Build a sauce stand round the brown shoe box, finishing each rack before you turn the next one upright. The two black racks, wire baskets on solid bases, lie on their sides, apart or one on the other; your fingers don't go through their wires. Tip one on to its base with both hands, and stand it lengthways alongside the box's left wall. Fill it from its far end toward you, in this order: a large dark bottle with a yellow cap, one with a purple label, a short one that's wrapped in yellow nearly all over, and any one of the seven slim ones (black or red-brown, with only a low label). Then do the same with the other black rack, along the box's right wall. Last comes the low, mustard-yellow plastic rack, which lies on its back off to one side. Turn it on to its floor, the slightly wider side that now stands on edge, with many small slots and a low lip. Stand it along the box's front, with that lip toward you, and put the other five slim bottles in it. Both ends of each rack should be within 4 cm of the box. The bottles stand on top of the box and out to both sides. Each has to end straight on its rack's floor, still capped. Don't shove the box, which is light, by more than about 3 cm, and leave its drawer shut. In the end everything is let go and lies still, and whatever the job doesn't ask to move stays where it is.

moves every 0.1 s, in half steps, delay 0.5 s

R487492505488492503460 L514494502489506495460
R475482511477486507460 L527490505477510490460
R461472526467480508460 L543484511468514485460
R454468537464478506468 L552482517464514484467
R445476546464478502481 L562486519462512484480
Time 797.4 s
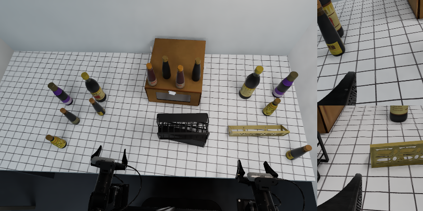C564 R570724287501537593599510495100 L423723306503533594597523489100

R441482547468480501493 L567490521462512484493
R455490535480490498500 L552494513475504491500
R454490537484496498500 L553496510477498494500
R446490542483498496500 L562496511476494499500
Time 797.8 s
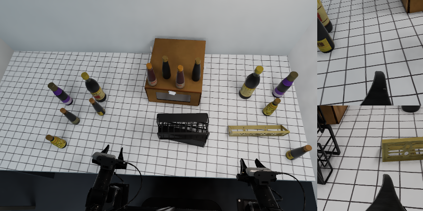C564 R565721289492549587599514501048 L427721307510544590596518481048

R435490549481500494500 L572492514476488499500
R433494547481502492500 L578490516478486498500
R430498546483506490500 L578494512482482500500
R430502544485508488500 L577496510482482502500
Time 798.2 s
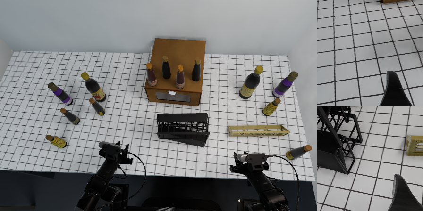C564 R557718295482563575598516510035 L437720309521558579595506471035

R430508544488512483500 L577498508486478501500
R434512541492514481500 L573498506488478503500
R457510529496512484500 L549500505494484503500
R470518521499510488500 L543502505496484504500
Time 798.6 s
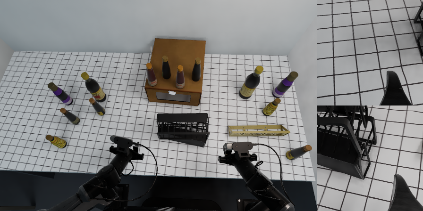C564 R546717302483571568598515509035 L449719311519569570596501474035

R480524516501506490500 L539504506498484504500
R482528516501506490500 L541506508498484504500
R485522512501504492500 L531504505498488502500
R491512509502504496500 L523508506500490502500
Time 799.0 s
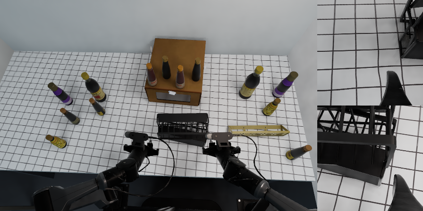C564 R534719309492578562600507503035 L463719312512575565598500482035

R497504506 L517512504500492504500
R501500506 L513516505500492504500
R500498504 L511514505502494504500
R500498504 L509512505502494502500
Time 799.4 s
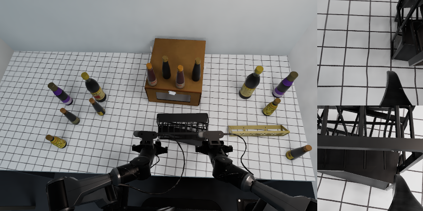C564 R529723311497579562600503500035 L470720313506577564599500490035

L511510505
L513510505502496502500
L510506503
L508502501
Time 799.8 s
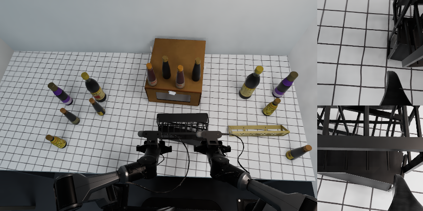C564 R529724312498579562600503499035 L473722313503577563600501494035

L506498501
L506498501
L504498502
L504498502
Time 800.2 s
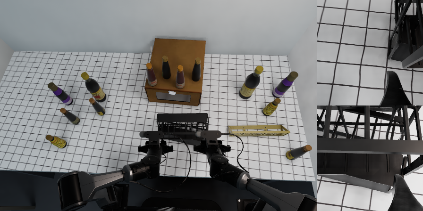C564 R529724312499578562600502499035 L474725314501577564600502497035

hold
hold
hold
hold
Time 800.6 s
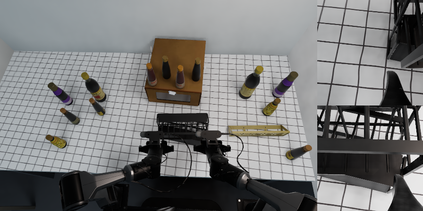C564 R529724312499578562600502499035 L474725314501577564600502497035

hold
R501510512
R503522524500498498500
R501526532 L500512514
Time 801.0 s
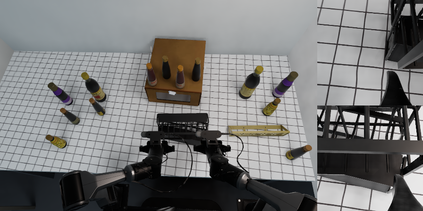C564 R529724312499578562600502499035 L475725314501577564600502496035

R497524530 L501520524
R495520527 L503526530
R496512519 L502520522500500498500
R496510517 L502520518
R496508515 L498518516
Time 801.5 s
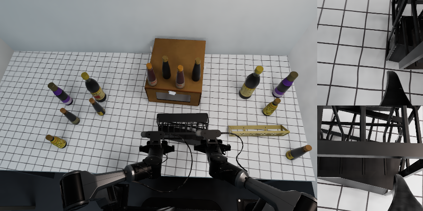C564 R529726314502578562600499498035 L475725314500577564600503497035

R496508515 L498520516
R495508513 L498518514
R495508513 L497518512
R495508513 L497518512
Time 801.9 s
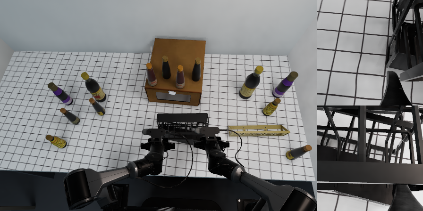C564 R530729317502579562600499499035 L475727318500576565600503497035

R497506510 L497518510
R497504508 L497514506
R496502504 L496512502
R496500504 L496508498
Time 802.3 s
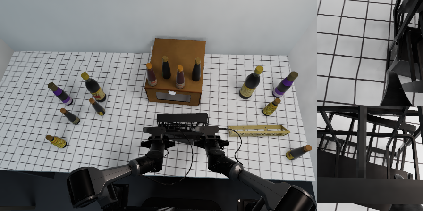C564 R530731319502578562600499499035 L476729321500576565600502497035

R496500502 L496508498
L496508498
L496508498
L496506498
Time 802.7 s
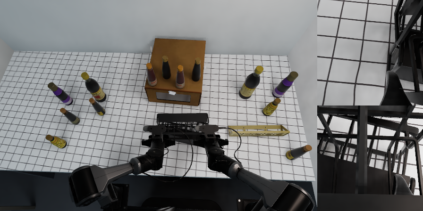C564 R530732320501578562600499499035 L476731322500576565600502497035

L498504498
hold
hold
hold
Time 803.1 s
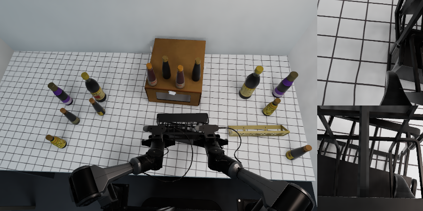C564 R529732321500578562600500499035 L476731322500576565600502497035

hold
R502500500500498500466 L500498500500500500465
R502500500500498500466 L500498500500500500465
R500500500500500500480 L500500500500500500480
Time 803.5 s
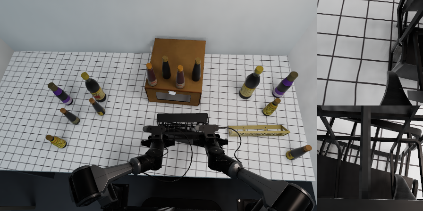C564 R529732321500578562600500500035 L475732322500577564600502497035

hold
hold
hold
R499480488 L499480490
R498460478498500502499 L496462482498500498499
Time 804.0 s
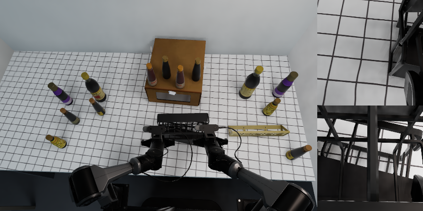C564 R529732321499578562600501500002 L475732322500577564600502497002

R499460454492502501499 L492460459492500499499
R497462436488502501499 L492462441490500499498
R496468424486502501499 L490470429486500500499
R495474418486504501499 L490474423486500500498
R495478414484504502499 L489478421484500500498
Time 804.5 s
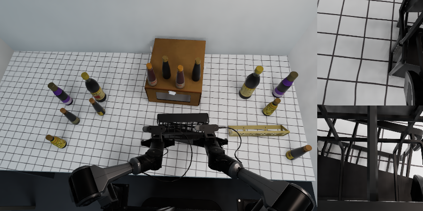C564 R529732320499579562600501500002 L475732321500577564600502497002

R495480412484504502499 L489480421484500500499
R495486412480504500499 L489486419480500500498
R495490412478504500499 L489490419478500500499
R495506420468502501499 L490506427468500501498
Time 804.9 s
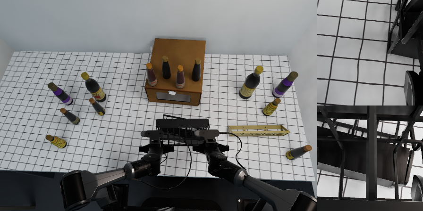C564 R527727310499583556600502499002 L474727312501581558600501496002

R496518428460502502499 L491518433460500502498
R495528436454502503499 L493528438454500503498
R496532440452500503499 L494532442452500503499
R498522460466500502499 L494522462466500502498
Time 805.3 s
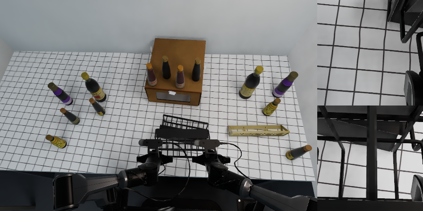C564 R526725296500588548600502498002 L472726299501587550600501495002

R498522466468500499499 L497524468468500501499
R499522470470500499499 L497524470470500501499
R501524468470500499499 L497528470470500501498
R501518474478500498499 L499520476478498502499
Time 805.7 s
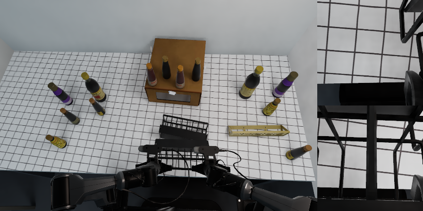C564 R525729285499596528600502496002 L471729288501595530600501494002

R502516482480500498499 L500518482482500502498
R502516486482500500499 L499518486484500502499
R500518486482500500499 L499520488482500502499
R501518488482502500499 L499520488484500502499
